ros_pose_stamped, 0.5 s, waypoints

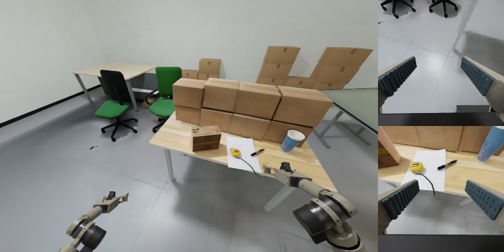R 531 -434 133, 77 -11 -62, -13 -99 0, 76. L 512 427 -129, 68 -1 -74, 1 -100 2, 76. Base. Camera 166 -2 686, 79 0 -61, -1 -100 0
right_pose: {position: {x: 0.5310, y: -0.4341, z: 0.1330}, orientation: {x: 0.899, y: -0.060, z: 0.432, w: 0.030}}
right_gripper: {position: 0.0756}
left_pose: {position: {x: 0.5118, y: 0.4274, z: -0.1286}, orientation: {x: 0.931, y: 0.006, z: 0.364, w: 0.006}}
left_gripper: {position: 0.0756}
base: {forward: 0.0000, left: 0.0000, turn_left: 0.000}

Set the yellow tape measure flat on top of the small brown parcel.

right_pose: {position: {x: 0.5310, y: -0.4340, z: 0.1329}, orientation: {x: 0.900, y: -0.060, z: 0.432, w: 0.030}}
left_pose: {position: {x: 0.5118, y: 0.4276, z: -0.1283}, orientation: {x: 0.931, y: 0.007, z: 0.364, w: 0.006}}
base: {forward: 0.0246, left: 0.0050, turn_left: 0.048}
